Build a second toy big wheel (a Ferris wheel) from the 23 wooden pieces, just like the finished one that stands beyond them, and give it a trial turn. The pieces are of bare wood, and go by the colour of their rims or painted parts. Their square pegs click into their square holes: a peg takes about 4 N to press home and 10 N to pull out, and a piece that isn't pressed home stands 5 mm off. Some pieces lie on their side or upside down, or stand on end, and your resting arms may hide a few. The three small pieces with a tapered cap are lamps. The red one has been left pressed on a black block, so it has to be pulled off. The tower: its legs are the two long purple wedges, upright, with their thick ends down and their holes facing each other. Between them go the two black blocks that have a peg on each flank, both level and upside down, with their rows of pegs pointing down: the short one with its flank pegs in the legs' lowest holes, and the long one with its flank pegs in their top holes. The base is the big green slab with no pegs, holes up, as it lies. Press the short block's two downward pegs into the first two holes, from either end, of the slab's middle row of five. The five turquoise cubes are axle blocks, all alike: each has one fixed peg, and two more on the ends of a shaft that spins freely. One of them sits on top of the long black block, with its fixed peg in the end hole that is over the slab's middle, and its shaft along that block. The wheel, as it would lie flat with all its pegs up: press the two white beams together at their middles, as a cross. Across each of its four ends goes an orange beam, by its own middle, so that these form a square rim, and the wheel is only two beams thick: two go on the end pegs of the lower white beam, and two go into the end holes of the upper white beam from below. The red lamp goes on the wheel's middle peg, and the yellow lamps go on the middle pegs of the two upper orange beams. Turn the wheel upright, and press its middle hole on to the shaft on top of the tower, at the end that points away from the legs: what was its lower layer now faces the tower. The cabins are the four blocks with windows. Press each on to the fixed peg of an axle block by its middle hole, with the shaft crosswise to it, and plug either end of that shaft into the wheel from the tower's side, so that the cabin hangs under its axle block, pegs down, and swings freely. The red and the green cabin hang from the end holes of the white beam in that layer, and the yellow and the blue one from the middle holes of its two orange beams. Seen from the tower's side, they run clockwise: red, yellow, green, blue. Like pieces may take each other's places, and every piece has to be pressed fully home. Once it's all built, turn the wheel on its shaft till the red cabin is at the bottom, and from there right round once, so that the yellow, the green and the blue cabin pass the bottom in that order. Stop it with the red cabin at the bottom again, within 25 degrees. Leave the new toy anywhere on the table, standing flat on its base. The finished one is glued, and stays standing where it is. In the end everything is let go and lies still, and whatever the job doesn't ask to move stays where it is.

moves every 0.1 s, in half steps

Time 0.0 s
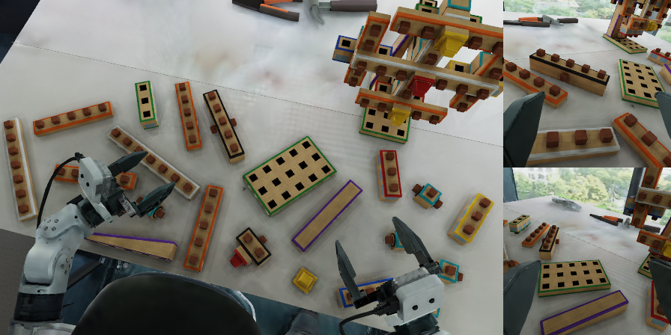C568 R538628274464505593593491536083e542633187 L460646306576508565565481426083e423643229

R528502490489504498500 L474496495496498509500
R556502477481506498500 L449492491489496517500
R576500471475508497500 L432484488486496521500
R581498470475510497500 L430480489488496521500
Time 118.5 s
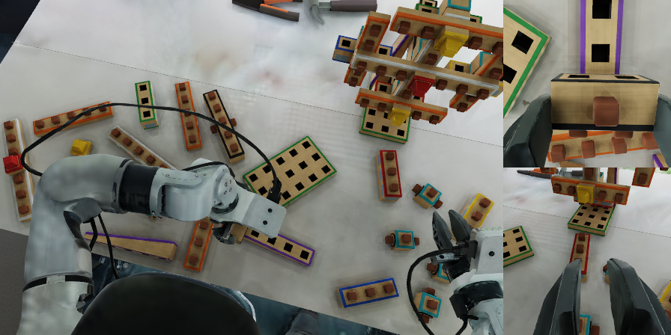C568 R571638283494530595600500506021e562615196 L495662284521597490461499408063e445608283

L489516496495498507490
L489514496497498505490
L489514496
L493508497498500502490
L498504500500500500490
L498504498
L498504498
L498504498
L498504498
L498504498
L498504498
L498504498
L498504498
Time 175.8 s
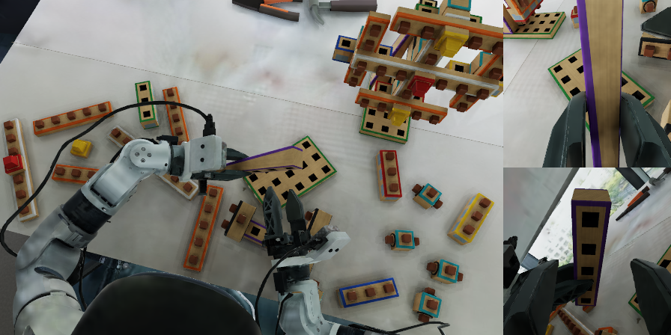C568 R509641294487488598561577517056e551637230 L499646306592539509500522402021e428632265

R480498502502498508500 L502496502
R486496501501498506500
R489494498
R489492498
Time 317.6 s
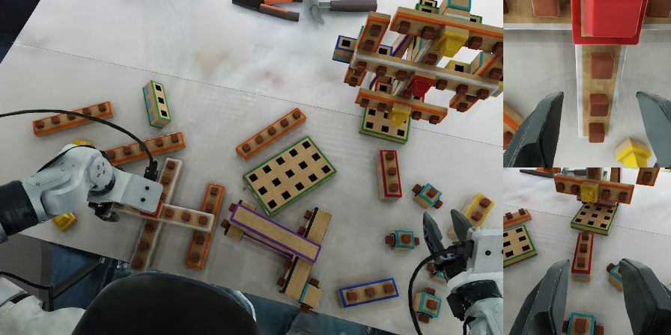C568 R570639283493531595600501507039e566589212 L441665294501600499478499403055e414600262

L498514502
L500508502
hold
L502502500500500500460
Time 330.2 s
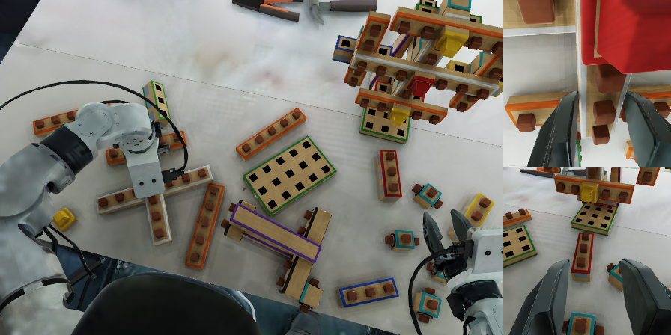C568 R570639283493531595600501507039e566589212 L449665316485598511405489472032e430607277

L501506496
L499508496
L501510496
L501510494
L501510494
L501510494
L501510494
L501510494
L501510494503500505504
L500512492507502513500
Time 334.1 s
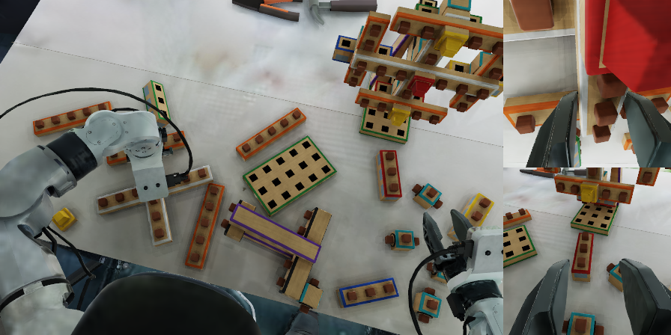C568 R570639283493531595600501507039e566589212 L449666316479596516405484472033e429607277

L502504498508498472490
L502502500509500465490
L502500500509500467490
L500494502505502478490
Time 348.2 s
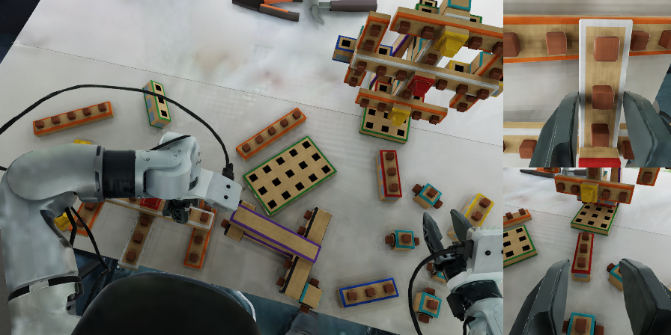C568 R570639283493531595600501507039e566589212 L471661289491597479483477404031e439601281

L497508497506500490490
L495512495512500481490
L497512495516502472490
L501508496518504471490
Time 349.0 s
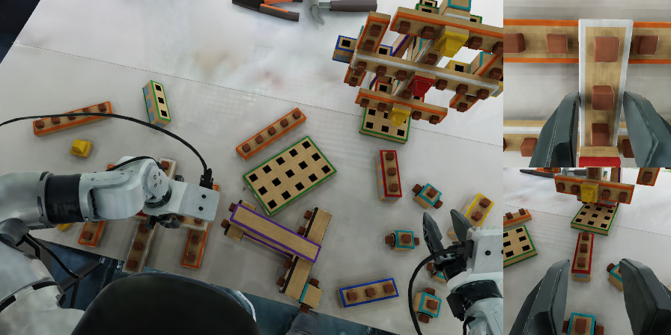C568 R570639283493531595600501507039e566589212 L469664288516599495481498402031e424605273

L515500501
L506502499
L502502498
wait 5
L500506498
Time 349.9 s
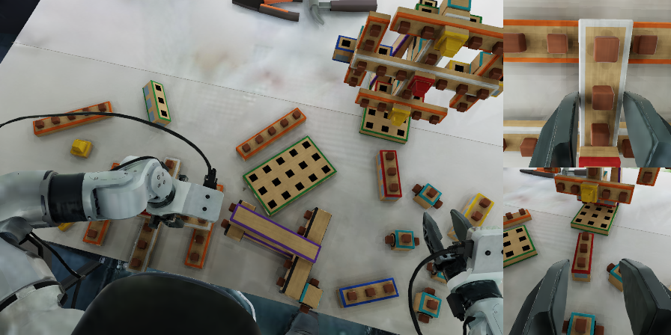C568 R570639283493531595600501507039e566589212 L470664288516599495480499402031e425605274

L500508500
L498510498
L497512497496500501490
L495516495497498503490
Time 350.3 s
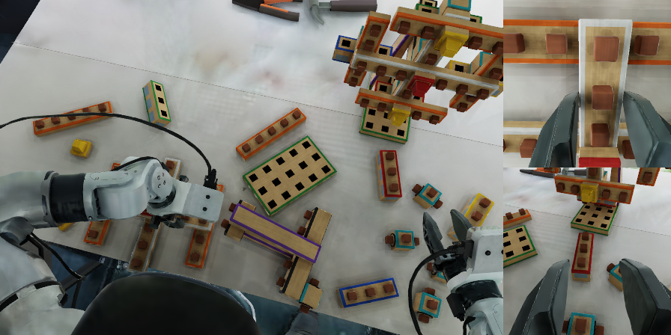C568 R570639283493531595600501507039e566589212 L470665288517598495480498402031e425606274

L490520494495498505490
L490518492497498505490
L490514492
L490510492
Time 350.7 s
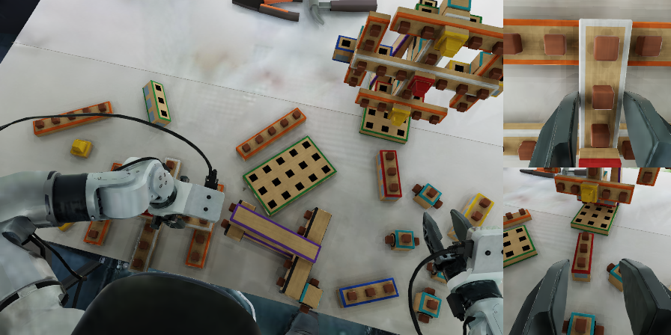C568 R570639283493531595600501507039e566589212 L470665288517598495480498402031e425606274

L495506497498500502490
L500502500500502500490
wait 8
L492508493497498503490
L488514490493496508490
L487516488492494508490
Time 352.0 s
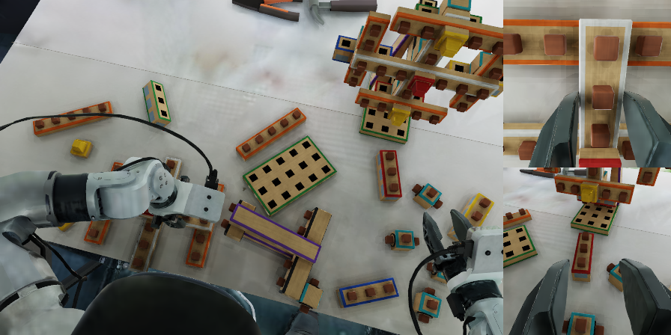C568 R570639283493531595600501507039e566589212 L470665289516599495480498402031e425606274

L485518487492494508490
L484518485491496506490
L485516487493496506490
L492508492497498503490
L500500498500500500490
L502498498500502498490
L500496500
L500492498
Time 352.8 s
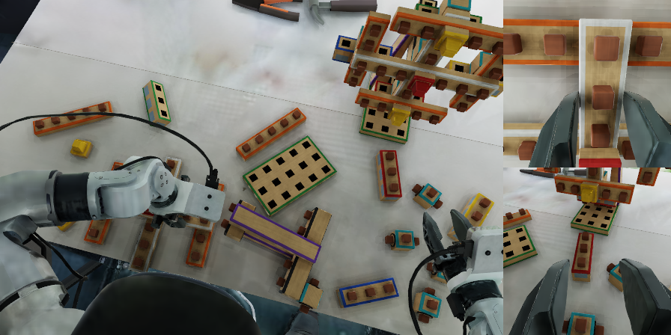C568 R570639283493531595600501507039e566589212 L471665289516598494480498402031e426606275

L500488498
L500488498
L498490502
L499492504
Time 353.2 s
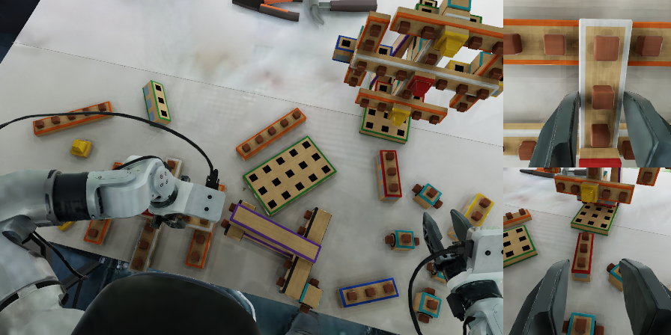C568 R570639283493531595600501507039e566589212 L471665288516598493479497402031e426606275

L499494504
L499494504
L499494504
L498496502
hold
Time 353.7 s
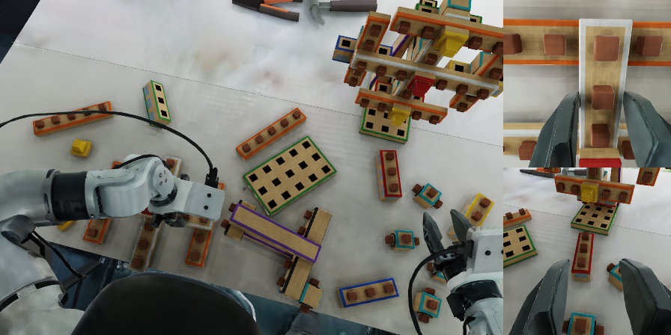C568 R570639283493531595600501507039e566589212 L470664289516598494480498402031e426605274

hold
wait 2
L498484511502498500490
L496468519502494500490
L492474539500488500490
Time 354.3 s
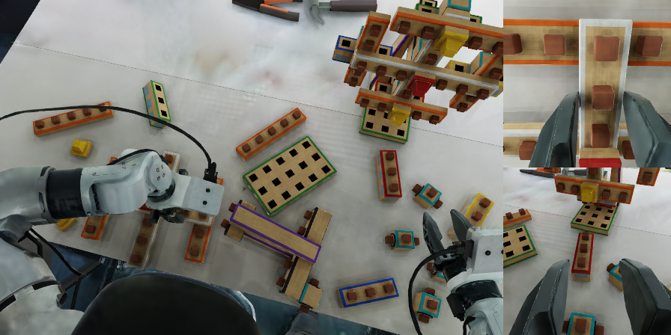C568 R570639283493531595600501507039e566589212 L470660291517598495481498402031e425604274

L490490547498484500490
L490500549498484500490
L491502541500488500490
L493502532500492500490
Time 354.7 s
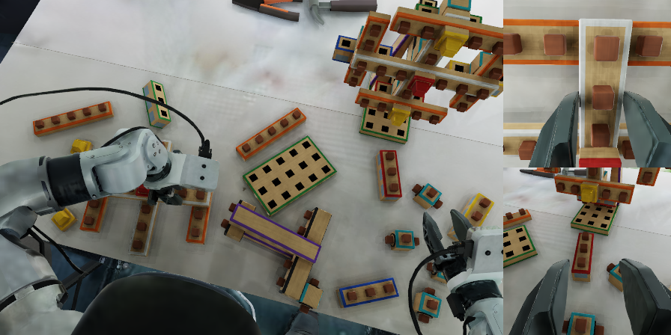C568 R570639283493531595600501507039e566589212 L469660298518598495490497400031e426603275

L495508526
L498512519500496502490
L497514515
L497516513
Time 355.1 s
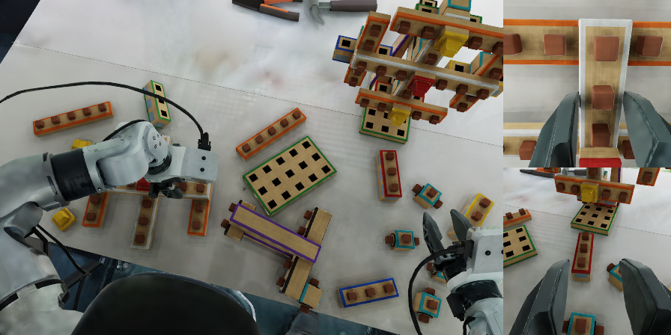C568 R570639283493531595600501507039e566589212 L468661301518598496493497400031e428604276

L497518513500496502490
L497518513
L496514511
L498508509
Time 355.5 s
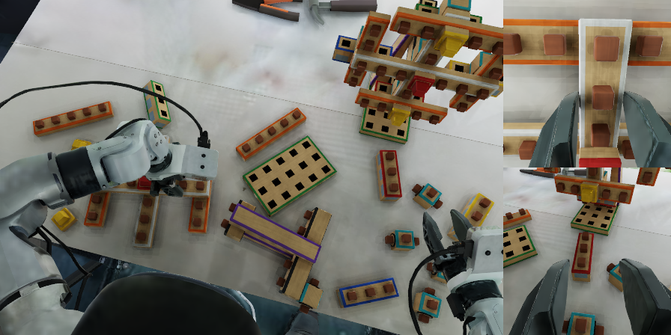C568 R570639283493531595600501507039e566589212 L468663303518598496495496400031e428605276

L499504504
L498504500
L498504500
L498504500
hold
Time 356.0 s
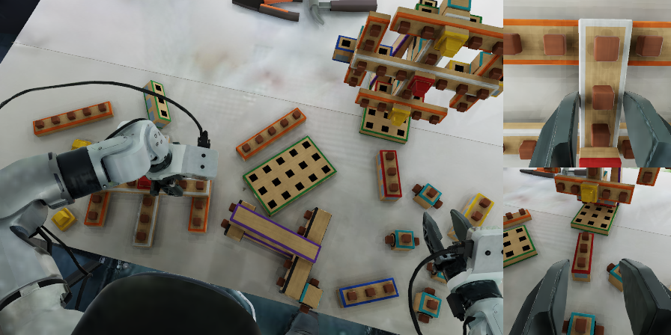C568 R570639283493531595600501507039e566589212 L468663303517598496495497400031e428605276

hold
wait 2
L502506502
L500512502
L500512502
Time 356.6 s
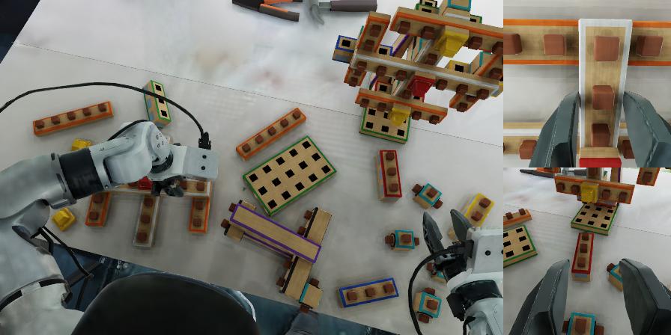C568 R570639283493531595600501507039e566589212 L468664303517598496494497400031e429606277

L498510500
L500508498
L500506498
L500504498
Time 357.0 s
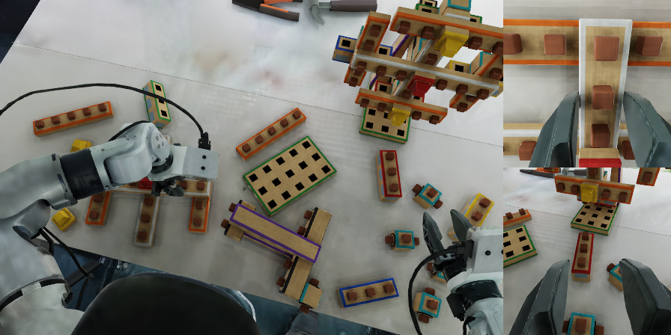C568 R570639283493531595600501507039e566589212 L468665303517598497494498400031e429606276

L500504498
L500504498
L499504496
L499504496
L501502496
L499502496
L499502496
L500502498500500500525
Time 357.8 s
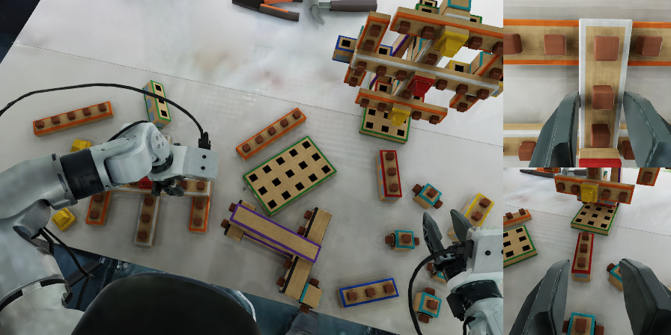C568 R570639283493531595600501507039e566589212 L468666303517598497494498400033e429606276

L500502498500500502525
L500500498500500502520
L502496502
L503496503
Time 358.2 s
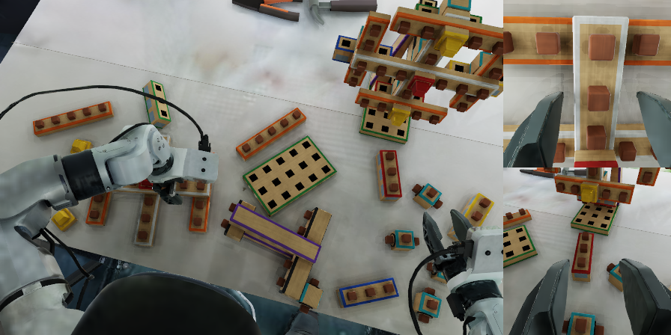C568 R570639283493531595600501507039e566589212 L467666303516599496495497400055e429607277

L501496504
L500496502
L500498502
hold
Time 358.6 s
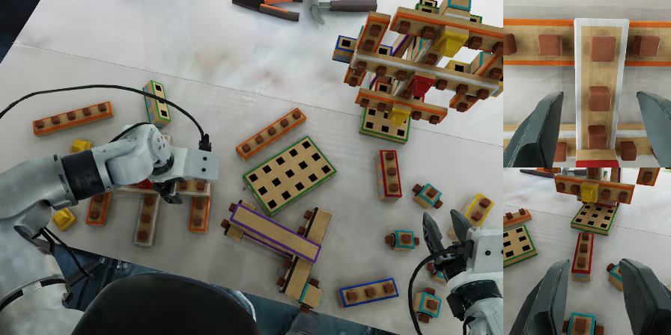C568 R570639283493531595600501507039e566589212 L468666303516599496494497400055e429606276

L495468503500498498500
L491436504
L515444513501488487482
L540470522505478476482
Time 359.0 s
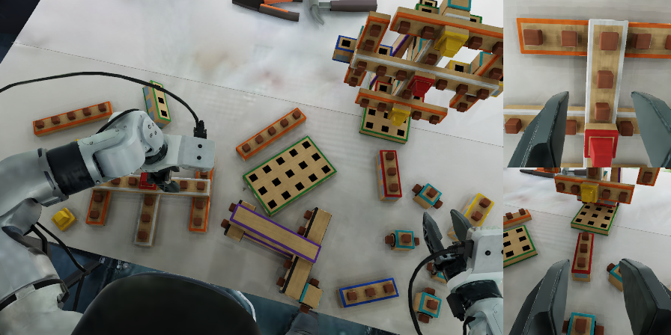C568 R570639283493531595600501507039e566589212 L469658305520598500498500400042e428603276

L554490531506470470491
L558494538509468467500
L561498542509468467500
L561496542509466465500
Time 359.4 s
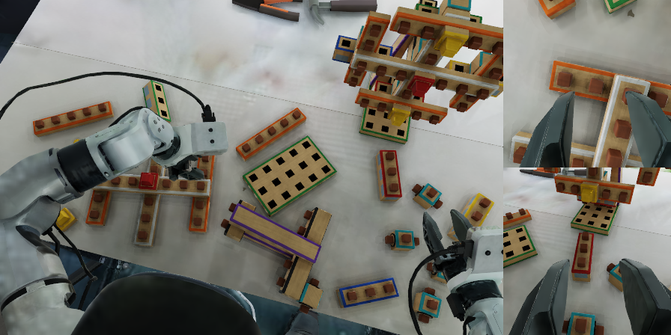C568 R570639283493531595600501507039e566589212 L479658312537592510516504401038e431608277

L561496544509466465500
L559494542509466467500
L559494544511466467500
L559494544511468467500
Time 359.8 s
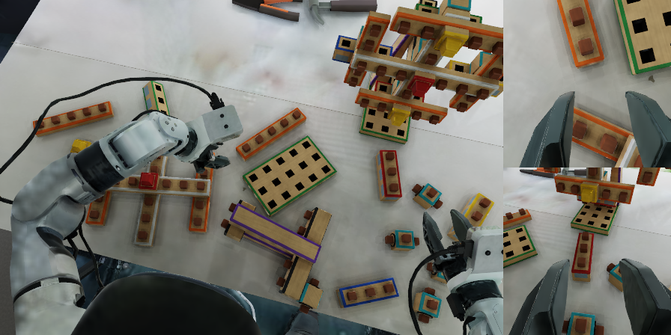C568 R570639283493531595600501507039e566589212 L489658319550583524537504407038e435615278

L538494531507478476500
L535492527507482478500
L534494525506482480500
L540496524505482478500
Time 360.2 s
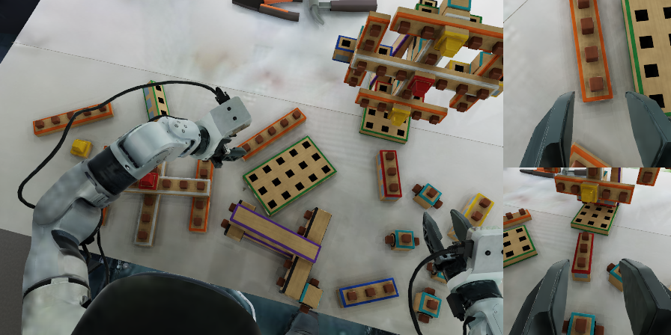C568 R570639283493531595600501507039e566589212 L495658324557575534548503412038e438620278

L524494517505486485500
L520496514503490487500
L521496512504490489500
L523498509503492487500
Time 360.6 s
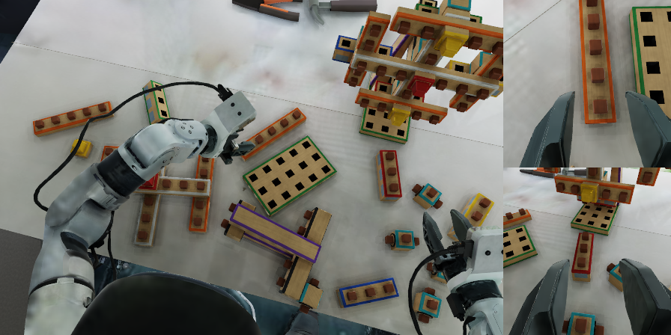C568 R570639283493531595600501507039e566589212 L498658327559570540555502416038e440623278

L518496508502492489500
L518496508502494489500
L520498508502494489500
L520498508504494489500
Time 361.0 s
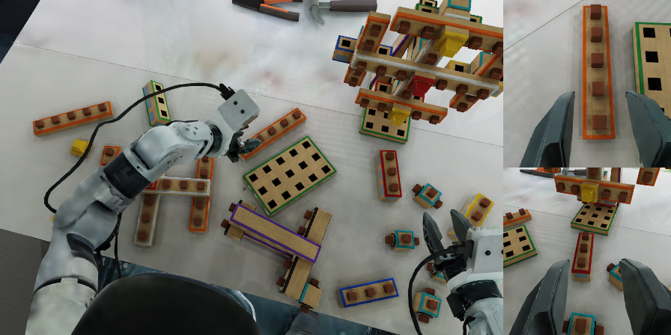C568 R570639283493531595600501507039e566589212 L501658328560567544559500419038e442625277

L515498505503494493500
L509496502
L506496499
L505498497
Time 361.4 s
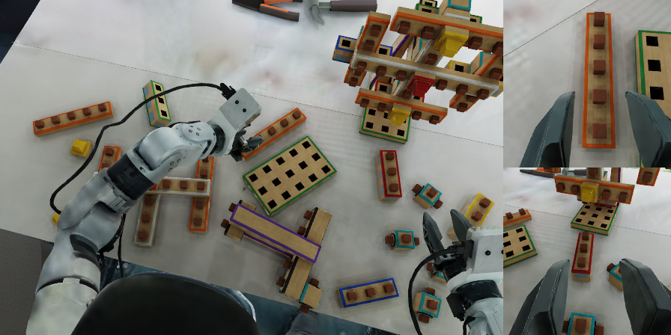C568 R570639283493531595600501507039e566589212 L502658329560565546561500421038e443626277

L505498497
L507498494
L505498495
L503498497
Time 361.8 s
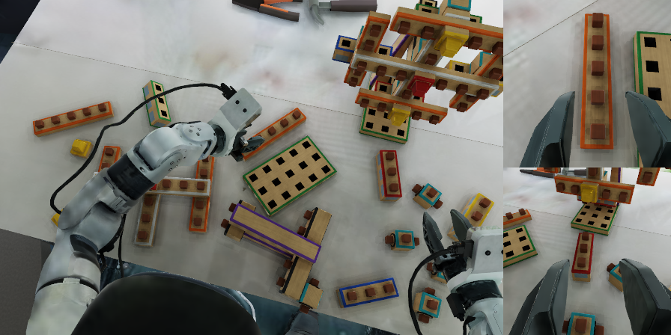C568 R570639283493531595600501507039e566589212 L502657329561565546561499421038e443626277

hold
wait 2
L514514509
L524522517500502500500
L524528523
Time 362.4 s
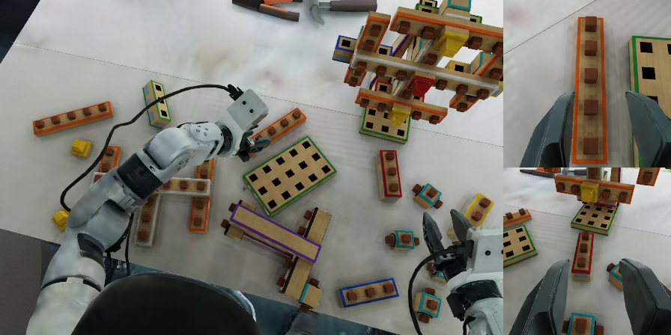C568 R570639283493531595600501507039e566589212 L506660330562565544560497420038e446626278

L513522524
L511518520
L510514516
L509512514
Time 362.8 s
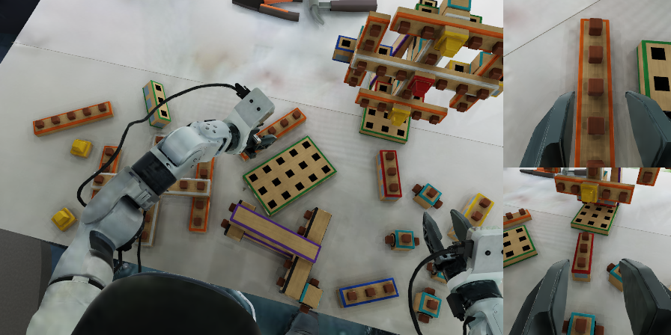C568 R570639283493531595600501507039e566589212 L508663333562565545560497420038e451626278

L507512513
L507510511
L508510510
L506506509
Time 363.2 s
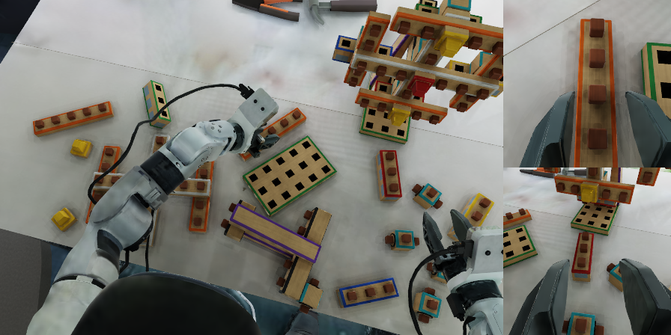C568 R570639283493531595600501507039e566589212 L510665334562565545561497421038e454625278

L502504508
L499500506
L503498503502502502462
L502498502502502502462
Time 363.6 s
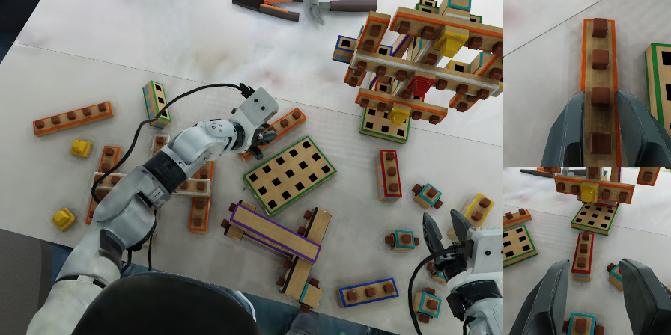C568 R570639283493531595600501507039e566589212 L510665335562565545561497421022e455625278

L502498502502502502478
L500498502502502502488
L500498500502502500488
L500498500502502500488
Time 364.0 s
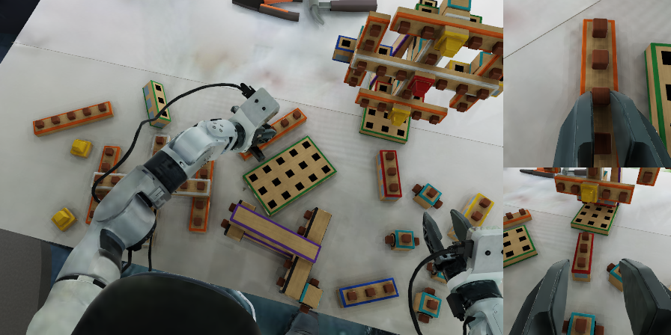C568 R570639283493531595600501507039e566589212 L510665335562564545560498420013e455625278

hold
hold
hold
hold
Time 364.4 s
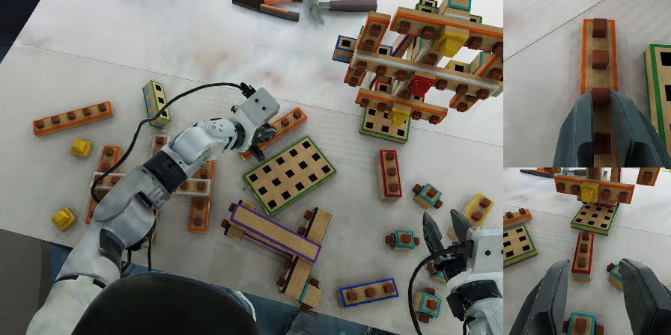C568 R570639283493531595600501507039e566589212 L510665335562564545560499420013e454625279

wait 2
L493472495
L485442489
L462420465
L447414444
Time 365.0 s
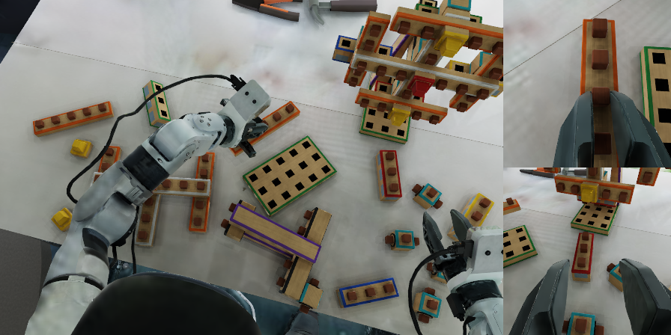C568 R570639283493531595600501507039e566589212 L504656333560565546560501420013e446623278

L433416429495506495490
L432418423496510493490
L437440428496514491490
L445460434495518489490
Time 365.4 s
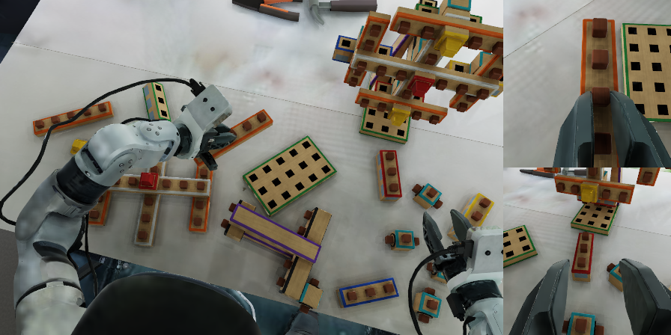C568 R570639283493531595600501507039e566589212 L491646322563565543558499418013e431622274

L448472442495520487490
L469476462497514488490
L469482464499518486490
L460492458497522484490
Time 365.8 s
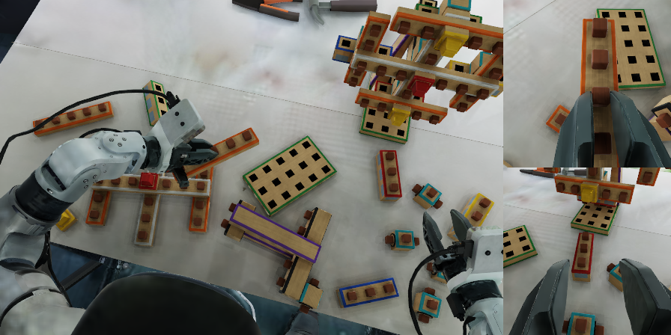C568 R570639283493531595600501507039e566589212 L482644312571563531546491412013e420619267

L441500454497524486490
L469488472501518487490
L468490474501518487490
L457498464499522486490
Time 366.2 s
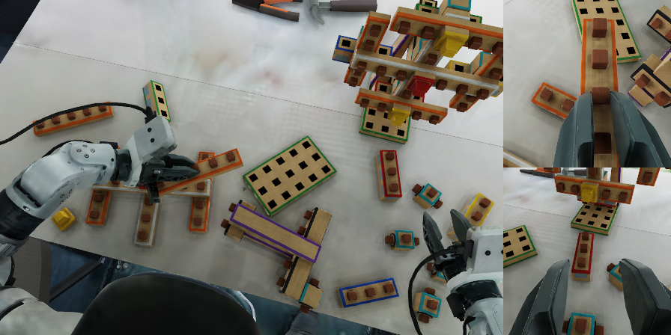C568 R570639283493531595600501507039e566589212 L476645305578559521535486407013e413616259

L442508460497522486490
L445502463500524484490
L441502464501526485490
L439504464501524487490
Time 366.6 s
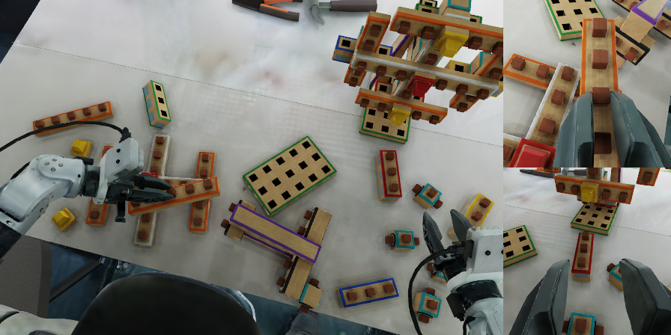C568 R570639283493531595600501507039e566589212 L465649295585552503516479404013e409615251

L438506462499524488490
L443508465499522488490
L448508470500518490490
L456510475498514492490
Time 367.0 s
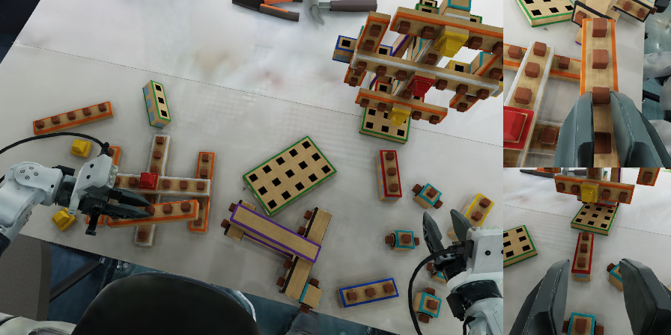C568 R570639283493531595600501507039e566589212 L456650287588546489500477403013e408616247

L470506486499506496490
L477510491499502496490
L479516490497502497490
L480518492
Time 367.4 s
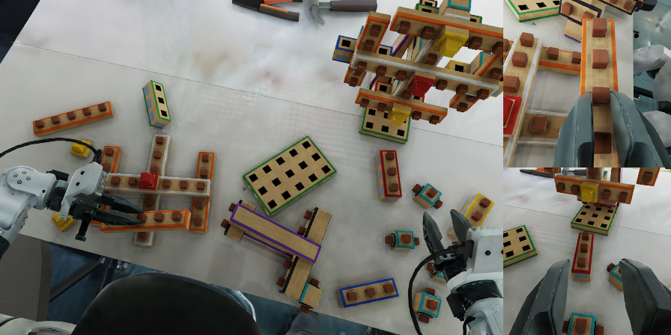C568 R570639283493531595600501507039e566589212 L453652285589543485495478403013e408618247

L482518494498502498490e501496504
L482516494e499494506
L484514493496500499490
L484514493
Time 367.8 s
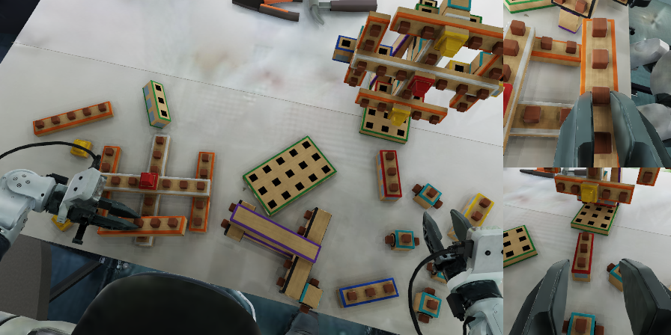C568 R570639283493531595600501507039e566589212 L451655284588543482491477403013e408618248

L485512495496498499490
L487510497
L490506500
L492502502
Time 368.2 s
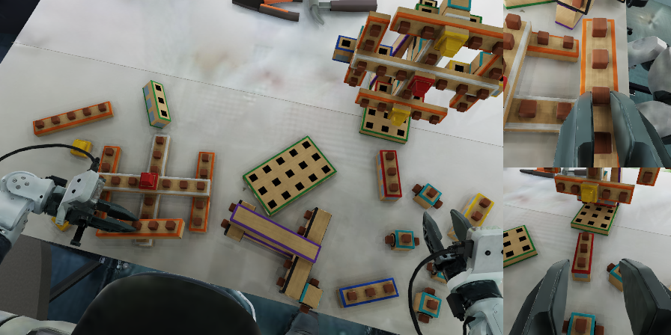C568 R570639283493531595600501507039e566589212 L450656283588543481490477403013e409619248

L494502501
L494502501
L494502501
L494502501
hold
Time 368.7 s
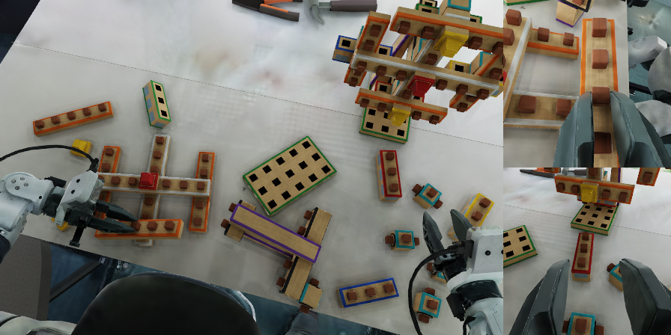C568 R570639283493531595600501507039e566589212 L450656283588543482492476403013e409619248

hold
hold
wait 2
L498502500500502502490
L496504499499502504490
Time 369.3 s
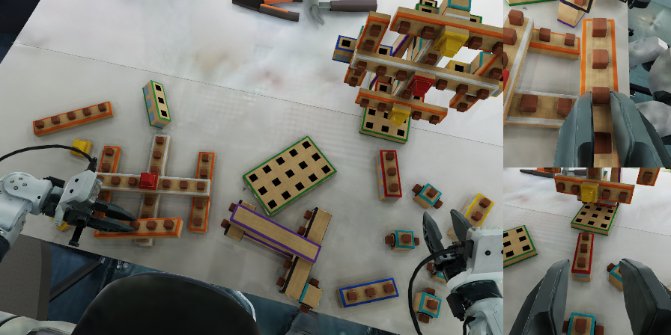C568 R570639283493531595600501507039e566589212 L449656283589543482492476403013e409619248

L496510499
L497516497
L498516498
L500516498
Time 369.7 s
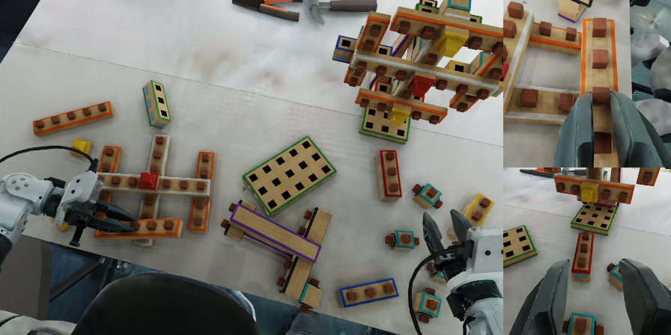C568 R570639283493531595600501507039e566589212 L449658283588543482493475403013e409620248

L501510496e500490510
L503508495e498484509
L505504493
L507504492
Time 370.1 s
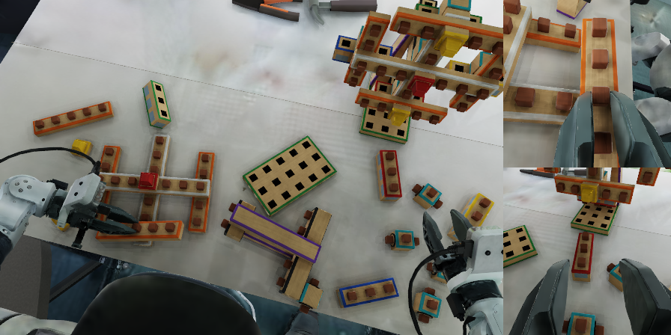C568 R570639283493531595600501507039e566589212 L449659283588544482492475403013e409618249

L505500493
L505502493
L505502493
L505500493
